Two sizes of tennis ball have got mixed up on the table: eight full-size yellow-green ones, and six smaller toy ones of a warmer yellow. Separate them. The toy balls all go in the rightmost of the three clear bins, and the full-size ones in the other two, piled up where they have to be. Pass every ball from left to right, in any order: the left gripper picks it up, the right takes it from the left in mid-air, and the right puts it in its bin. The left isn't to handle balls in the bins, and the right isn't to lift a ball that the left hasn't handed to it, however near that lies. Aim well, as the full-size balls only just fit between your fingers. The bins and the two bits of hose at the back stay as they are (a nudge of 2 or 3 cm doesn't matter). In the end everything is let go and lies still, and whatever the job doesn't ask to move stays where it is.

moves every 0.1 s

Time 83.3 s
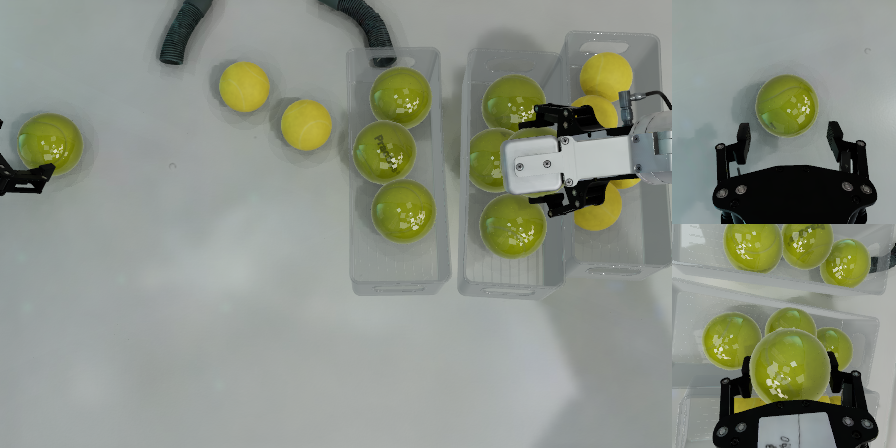C573 R545684319455586526485465592063e600610230 L416698328536581545578501437070e394627222

R499509498 L505512506
R499513497 L508517508
R498514498 L508519510
R499511498 L507517509
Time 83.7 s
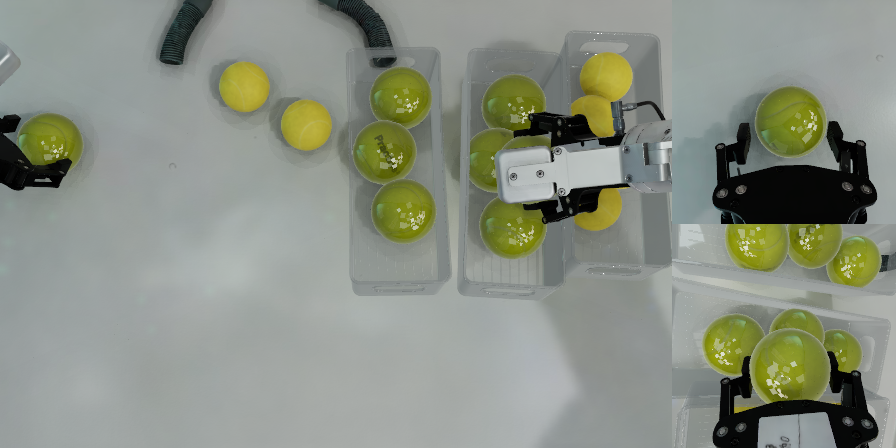C573 R544689318455586525485465592063e600612230 L419705332536581546578501437070e398630226

R500507499 L507514506
R500502500500500499514 L504508503
R500501500500500499508 L502505502
R503493498500500500506 L501502501500500500479
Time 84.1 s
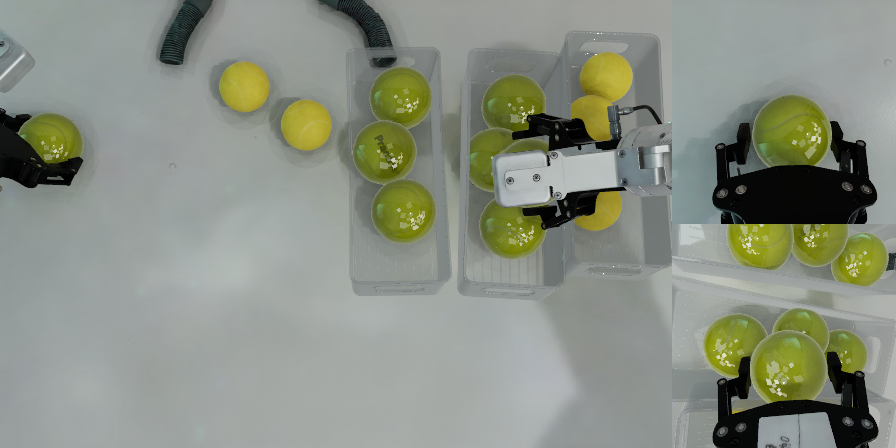C573 R544690318456586525485465593068e600612230 L420708334536581546578501437067e402631228

R505486497 L501501500500501500479
R510468493500498503500 L501493499500501500486
R511454490500496506500 L500486499499500500488
R490454487502492512500 L505469499499502497488
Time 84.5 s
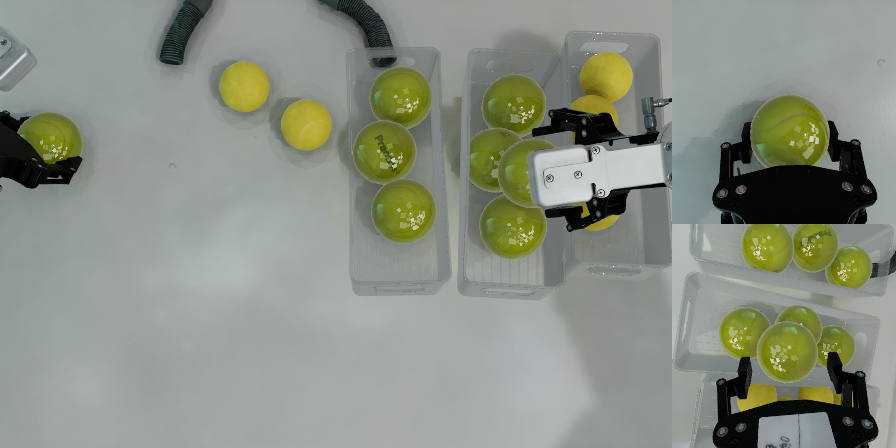C573 R546678314449583522482465592069e603609227 L421705333537582544577499436062e401630228

R465462483502488516500 L509455498498504494488
R449475479501486517500 L526455490497507490490
R444482480501487516500 L541462483496509487490
R439488479500487516500 L552471477495510486490
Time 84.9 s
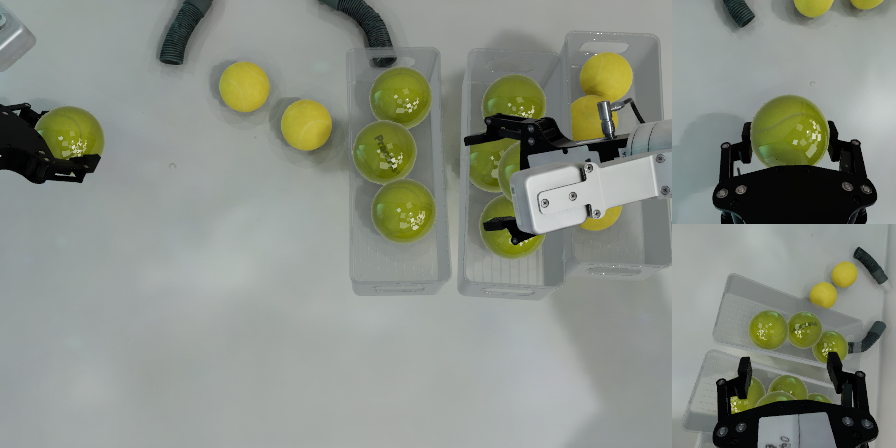C573 R527667307428568513475458587069e603611227 L434691327553578534569484429062e399625227

R437488479500487516500e488520510 L554474477496510487490
R443493482501489514500e486522511 L556478476496509488490
R447497484501490512500 L557480475496509488490
R462503490500494508500 L557481473496509488490
